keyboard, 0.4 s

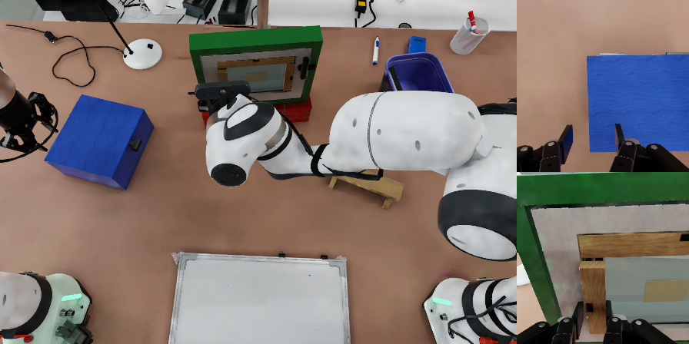R -88 723 540, -9 42 90, 100 1 10, 29. L -500 684 365, 0 100 0, 26 0 97, 50. Camera 927, 1 93 38, 100 -1 0

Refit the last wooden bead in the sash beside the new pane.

R> d2 s11 z5 L> x1
